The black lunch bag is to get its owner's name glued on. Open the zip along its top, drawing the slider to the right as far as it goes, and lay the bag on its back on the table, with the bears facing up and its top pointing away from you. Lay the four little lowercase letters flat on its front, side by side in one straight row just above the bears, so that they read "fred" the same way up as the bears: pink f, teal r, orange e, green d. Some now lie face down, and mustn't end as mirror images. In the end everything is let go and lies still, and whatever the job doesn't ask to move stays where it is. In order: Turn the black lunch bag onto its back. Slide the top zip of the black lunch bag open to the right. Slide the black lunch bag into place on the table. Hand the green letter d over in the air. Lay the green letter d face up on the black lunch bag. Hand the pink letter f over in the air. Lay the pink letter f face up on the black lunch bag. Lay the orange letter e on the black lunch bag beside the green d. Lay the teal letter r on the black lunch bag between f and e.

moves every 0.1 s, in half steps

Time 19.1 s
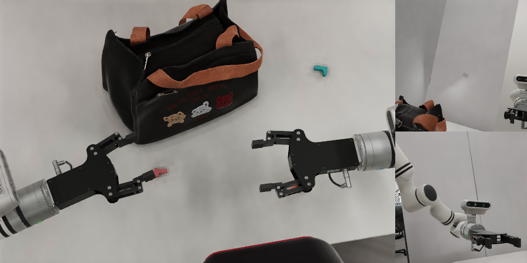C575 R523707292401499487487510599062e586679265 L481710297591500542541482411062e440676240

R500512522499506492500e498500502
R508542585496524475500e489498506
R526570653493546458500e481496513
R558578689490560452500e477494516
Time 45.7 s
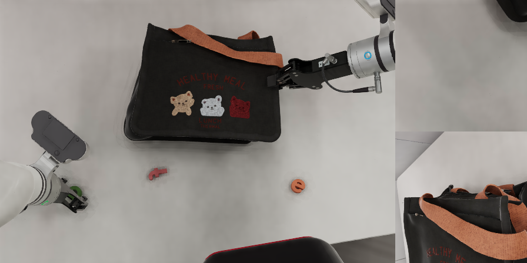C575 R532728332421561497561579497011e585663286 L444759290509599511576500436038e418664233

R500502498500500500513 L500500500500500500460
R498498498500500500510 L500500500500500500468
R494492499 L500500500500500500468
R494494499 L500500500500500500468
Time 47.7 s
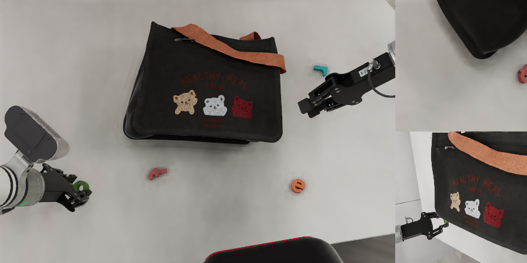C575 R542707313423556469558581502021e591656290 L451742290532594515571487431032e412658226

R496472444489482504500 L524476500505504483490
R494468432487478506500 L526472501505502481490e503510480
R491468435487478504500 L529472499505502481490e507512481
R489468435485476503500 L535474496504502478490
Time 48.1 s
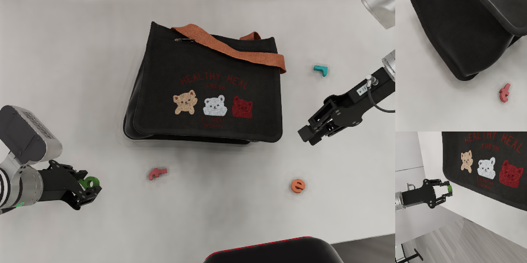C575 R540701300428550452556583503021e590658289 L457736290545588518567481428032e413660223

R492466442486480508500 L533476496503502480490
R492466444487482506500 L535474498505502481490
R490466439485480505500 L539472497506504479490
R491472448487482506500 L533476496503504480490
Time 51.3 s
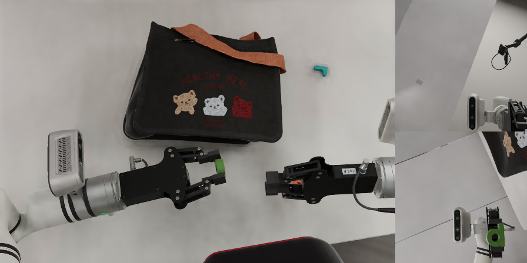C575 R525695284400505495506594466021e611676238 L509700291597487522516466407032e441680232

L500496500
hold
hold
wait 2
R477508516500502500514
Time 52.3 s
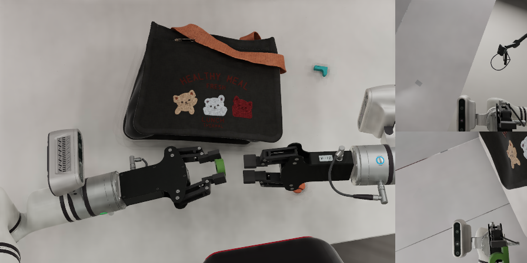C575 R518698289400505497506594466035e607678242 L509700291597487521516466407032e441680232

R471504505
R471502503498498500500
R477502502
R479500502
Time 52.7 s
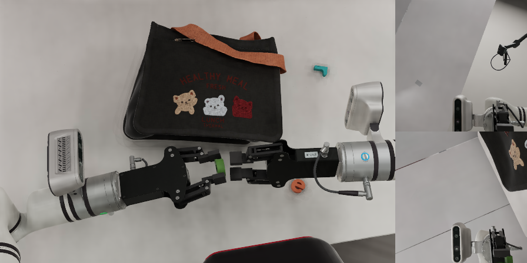C575 R513699291400505497506594465035e605679244 L509700291597487521516466407032e441680232

R482500501
R484502499
R488502500
R488500500
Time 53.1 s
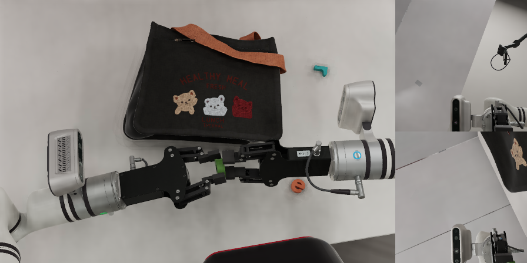C575 R511699291400505497506593465035e604680244 L509700291597487521516466407032e441680232

R486500500
R489500496
R492498497
R496498497
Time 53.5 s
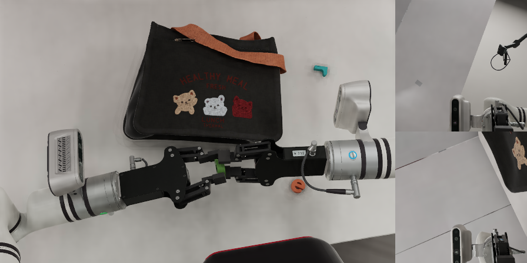C575 R509699291400505497506594465035e603680244 L509700291597487521516466407032e441680232

hold
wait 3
R498500500500500502464
R498500500500500502464
R500500500500500500476
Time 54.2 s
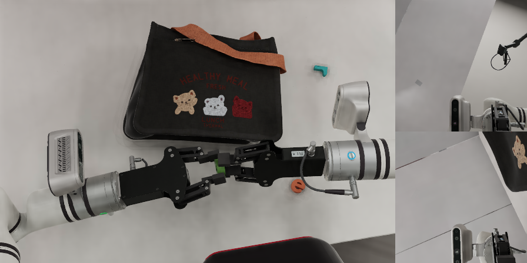C575 R509699291400505496506593465024e603680245 L509700290597487521516466407032e441680232

R500500500500500500477
R500500500500500500477
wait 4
L500500500500500500514
L500500500500500500512
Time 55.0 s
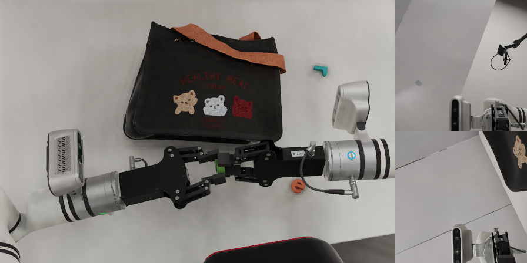C575 R509699291400505496506593465024e603680245 L509700291597487521516466407037e441680232

L500500500500500500510
hold
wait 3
L492502499
L484502497
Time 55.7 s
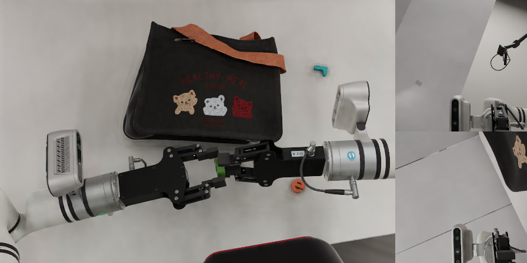C575 R509699291400505496506593465024e603680244 L509700290597487521516466407043e440679232

R510500500 L461504491
R520498500 L443506488
R525504508505502485490 L441518492499498516500
R522508516510502467490 L448524495497498530500
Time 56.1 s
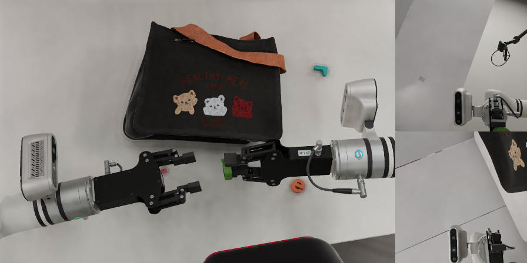C575 R512699291401512496512593466024e606678245 L499701289597493522518467407043e435677232

R519514522513502462490 L448542497495494538500
R520518524513502460490 L451552500497494538500
R516520525513500460490 L455556500497496538500
R515518529513500460490 L459556503495498538500
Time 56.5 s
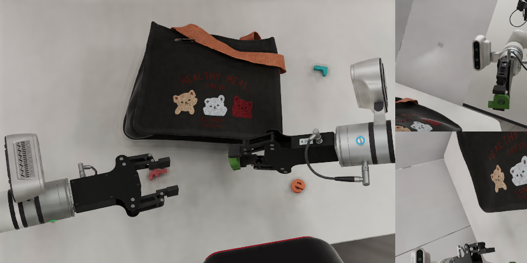C575 R515702295408539499538588472024e614673249 L491711289595519524529471409043e428675223

R513520531513498460490 L460558505497498538500
R513518533515496462490 L462560506497498538500
R510518534513496462490 L464560506495498538500
R510518536513496460490 L466560506497498538500
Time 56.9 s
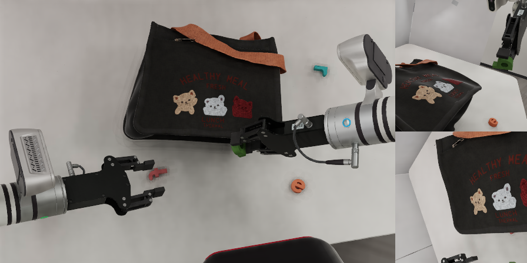C575 R517707301422563501561576479024e616666263 L484722290587543524536477410043e424672221

R508516534513494460490 L466560508497498538500
R508516534511494459490 L466560506497498538500
R508514534511494461490 L468558509497500538500
R506514534511494461490 L468558509496500536500
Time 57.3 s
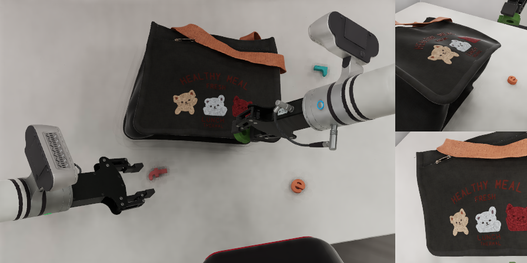C575 R518711308443582503581557485024e610657279 L478734291572565523542485411043e422670220

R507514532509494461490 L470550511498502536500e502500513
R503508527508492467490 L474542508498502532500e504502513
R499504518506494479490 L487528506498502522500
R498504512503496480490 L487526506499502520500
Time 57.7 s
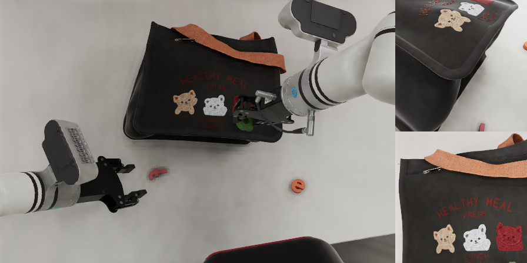C575 R520713312462592506592539491024e599650290 L474742292558578521544491410043e422670223

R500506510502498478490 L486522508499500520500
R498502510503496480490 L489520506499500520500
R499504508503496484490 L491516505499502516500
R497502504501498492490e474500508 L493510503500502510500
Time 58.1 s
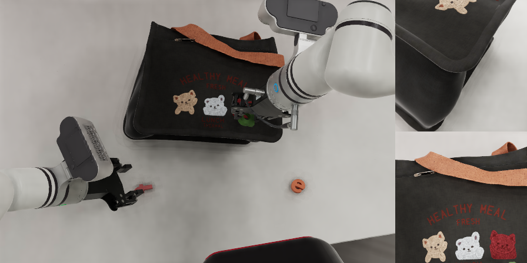C575 R520714314474596507596527493024e591646295 L472745293549585519544495410043e423670225

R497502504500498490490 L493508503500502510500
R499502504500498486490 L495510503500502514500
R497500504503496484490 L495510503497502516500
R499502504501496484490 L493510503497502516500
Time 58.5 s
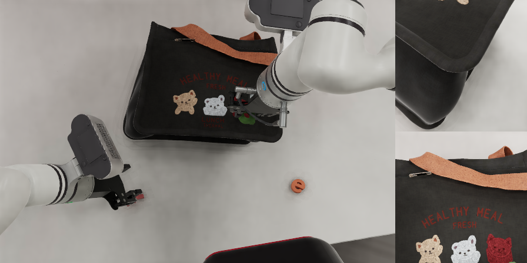C575 R521715316483598507598517495024e585644297 L472747293541589518544498410043e423670227

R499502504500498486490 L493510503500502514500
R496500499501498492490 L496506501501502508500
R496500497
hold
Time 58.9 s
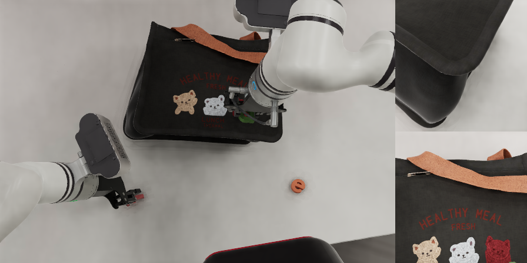C575 R520715316488599507599512496024e580643298 L471748294537591518543500410043e424670229

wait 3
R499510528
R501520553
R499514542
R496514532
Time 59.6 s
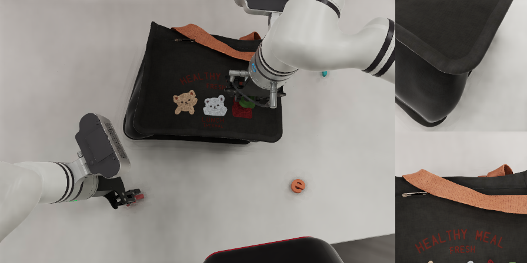C575 R521718324489599507599512496024e579642298 L471748294537591518543500410043e424670229

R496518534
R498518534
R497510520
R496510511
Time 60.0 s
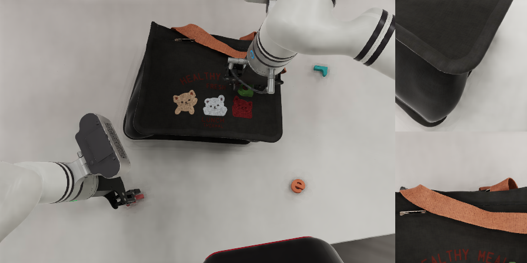C575 R521721329489599507599512496024e576642298 L471748294537591518543500410043e424670229

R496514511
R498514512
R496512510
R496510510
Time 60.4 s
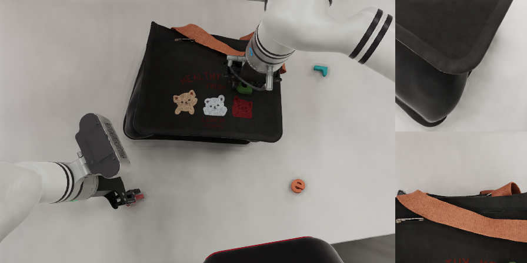C575 R521724331489599507599512496024e575643298 L471748294537591518543500410043e424670229

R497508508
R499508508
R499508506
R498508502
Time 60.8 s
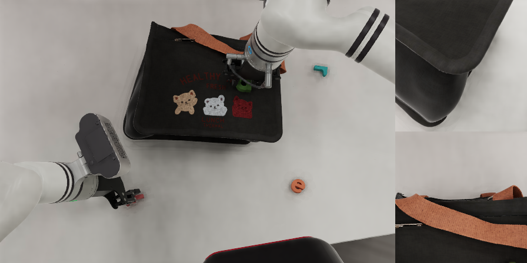C575 R520725332488599507599512496024e574643298 L471748294537591518543500410043e424670229

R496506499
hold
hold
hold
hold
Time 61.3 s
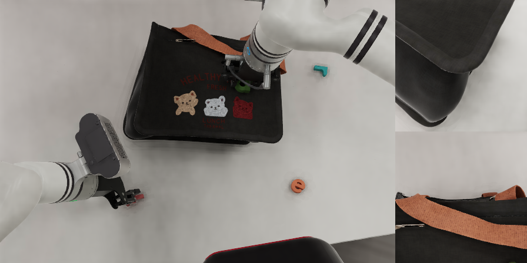C575 R520726332488599508599512496024e574644298 L471748294537591518543500410043e424670229

R500500500500502500514 L495498491494498511485
L489496482488496520485
R502496500 L488492478488500524490
R502492500500500500494 L484490473487500526500
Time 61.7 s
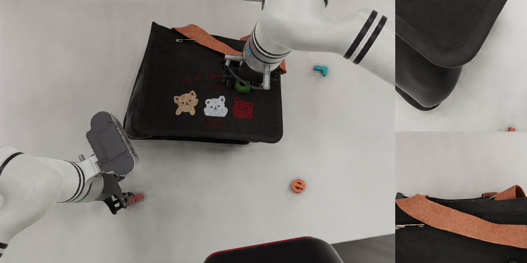C575 R520725332488599508599512495035e574643298 L468747290523597511546499411028e424669234

R504470501500500500491 L485490471487500526500
R504448501500500500494 L482490473487500526500
R501442492499508516500 L486492475487500526500
R503446482497514528500 L489492480488500524500
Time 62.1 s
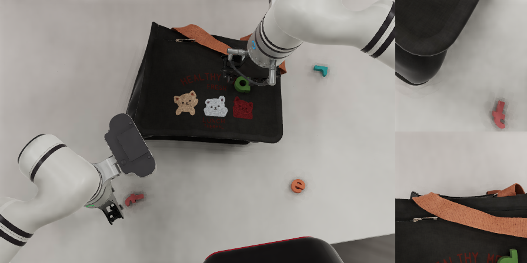C575 R519716330481598507598519493028e580642298 L464746284504600501548500412028e427668242

R517460474494516532500 L498494489494500513500
R515462470494516533500
R513468462494516533500
R511470459494516533500e576548450
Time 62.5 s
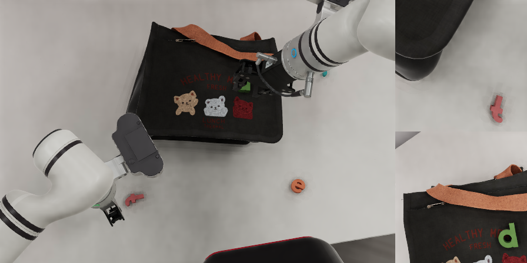C575 R520708323458591506589542483028e598648292 L464745283500600500548500412028e429668245

R512472455490516533500e567552443
R511476451488514532500
R507476446488512532500
R509476447488514532500
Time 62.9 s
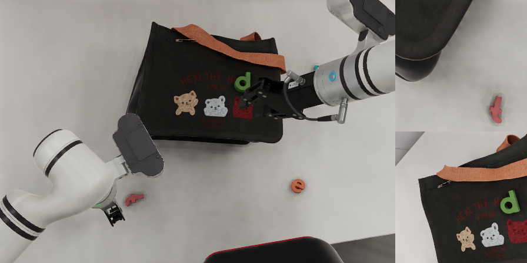C575 R521702312439579505575560471028e610658278 L464745283500600500548500412028e429668245

R509478447488514532500
R508478444486512532500
R506478444486510534500
R503478446486510534500
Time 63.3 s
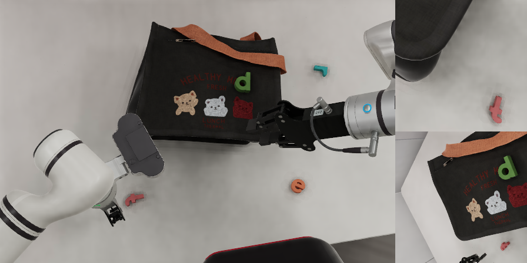C575 R522698301422563504557573461028e617666260 L464745283500600500548500412028e429668245

R503478448482510533500
R503476448482510535500
R504478454482508533500e483532412
R505482460485506530500e478526427
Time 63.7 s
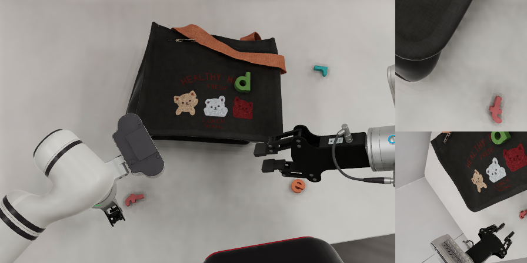C575 R523694292411546502539578452028e617671244 L464745283500600500548500412028e429668245

R501486472488504520500
R502488478489504518500
R501488480491504519500
R503492480489504516500
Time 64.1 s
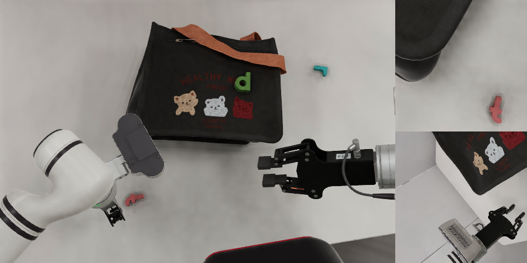C575 R523691287405531502525579445028e614674235 L464745283500600500548500412028e429668245

R503492484491502515500
R502496490494500509500
R499496492494500509500
R500494490494500513500
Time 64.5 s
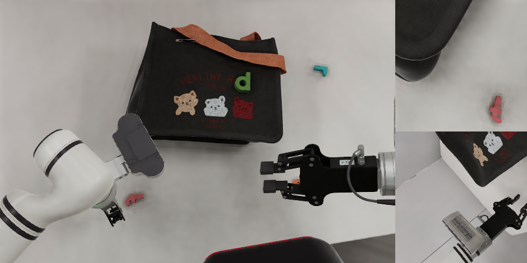C575 R524690285403524501519579441028e612675232 L464745283500600500548500412028e429668245

R500494488491500515500
R500492488491500515500
R500494490492500513500
R501496494495500507500
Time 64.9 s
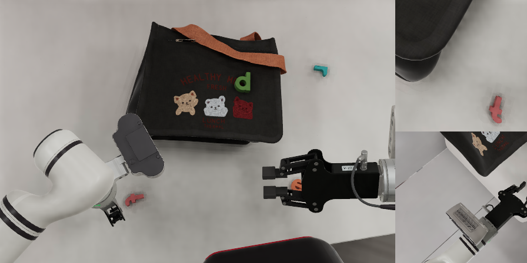C575 R524689283401515500512577437028e610676230 L464745283500600500548500412028e429668245

hold
hold
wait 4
L515520509
L524536514
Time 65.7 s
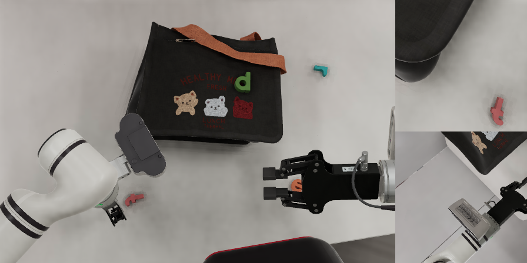C575 R524689283401514500511577437028e610676230 L465748284499600499548500412028e430669245

L531536518500504498500
L522522512
L515518509
L509522508
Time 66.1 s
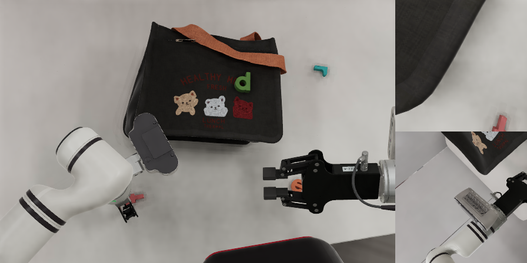C575 R524689283401514500511577437028e610676230 L469753285500600499547499412028e434670246

L507522505
L507516505
L505514505
L505512505
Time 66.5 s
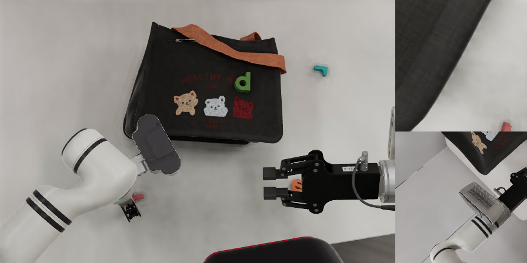C575 R524689283401514500511577437028e610676230 L469756286500600499547499412028e436671246

L506512503
L506512503
L504512503
L502508502
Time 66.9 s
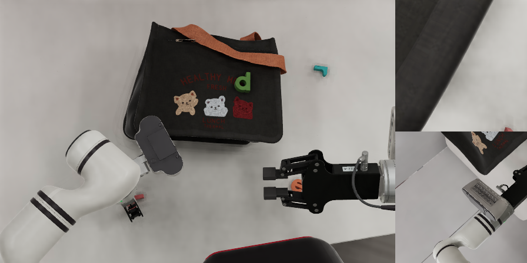C575 R524689283401514500511577437028e610676230 L470759286500600499547499412028e437672246

hold
hold
hold
R500504498510500502487 L500500502500502500472
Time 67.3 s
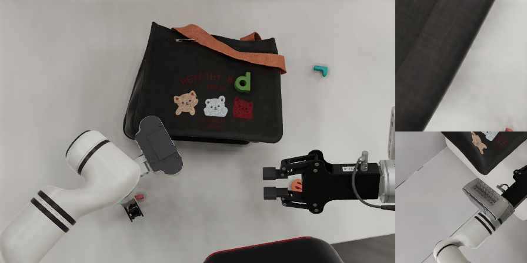C575 R524689283401514500511578438026e610676230 L470759286500600499546499411022e437672246

R501508496520500503487 L500500500500502500472
R499510494522500504491 L502500500500500500484
R499512492522500504500 L502498500500500500486
R499512492524500504500 L502496500500500500486
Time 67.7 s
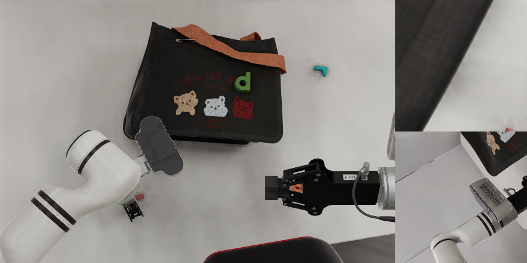C575 R524691281401511502509587452016e607677227 L470759286500600499546499411015e437672247

R499514492524500504500 L500496500500500500486
R499512494522502504500 L498472500
R501510494522502504500 L498450500
R500504498511500504500 L504444503504512489490
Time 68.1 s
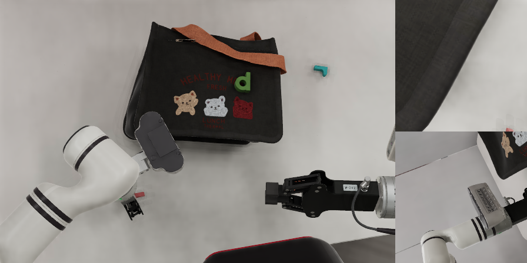C575 R525694280400508504506594466016e605678225 L471752287502600500544499410015e435670247

L508448501506522477490
L508454499507522473490
Re513494498 L514456502507522471490
Re514492498 L520458503509522471490
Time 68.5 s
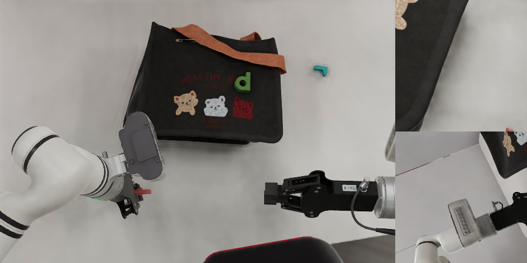C575 R524693280400507504505594466016e605678225 L475742287522597504527497404015e426667242

L520460503511520471490
L524460502513520470490
L524460502513520472490
L528460503513520472490
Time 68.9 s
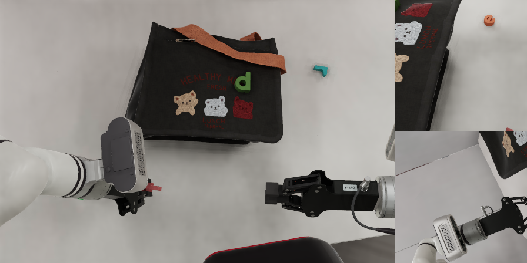C575 R524694280400507504506594466016e606677225 L481734288543590507510503401015e421666235

L530462505515520472490
L528464505517518473490
L530462503517518471490
L530462503517516471490
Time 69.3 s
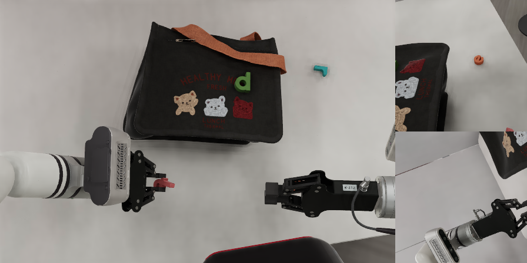C575 R524694280400507504506594466016e606677225 L487726289562578510496516401015e420666230

L532462506519516471490
Re511494498 L533462506521516471490e518520481
Re511494498 L533462506521514471490e521522485
L536464500521514473490
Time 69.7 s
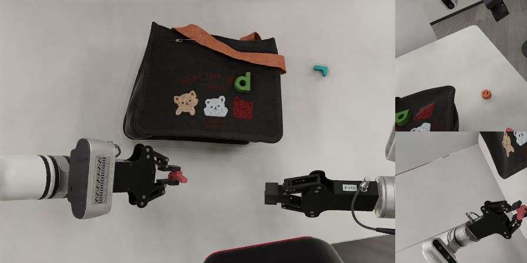C575 R524694280400507504506594466016e607677225 L494718291577562514489534407015e423670227

L534462502521514473490
L534462502523512472490
L534464502525512472490
L533464500525510472490
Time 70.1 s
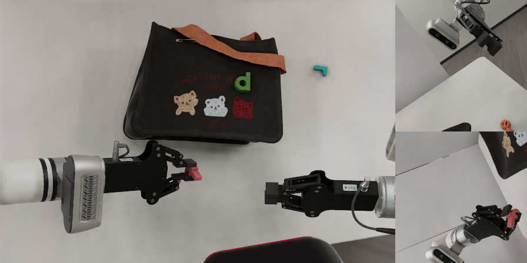C575 R524694280400507504506594466016e607677225 L500711292589544516489554416015e427673226

L532462504525510472490
L530466503523508472490
L526470503523506476490
L518478499515504482490
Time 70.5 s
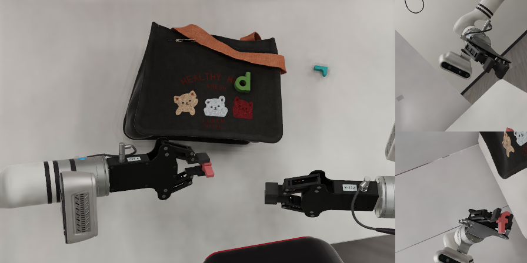C575 R524694280400507504506594466016e607677225 L505705292595525517495569427015e432676227

L516482501515504484490
L514482500517504485490
L514482500513502486490
L510486500510502488490
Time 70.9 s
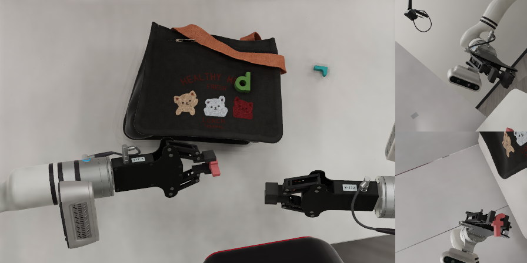C575 R524694280400507504506594466016e607677225 L507703293597515518500575434015e435678228

L506490499507502493490
L506490499510502490490
L508488501515502484490
L510488500515502484490
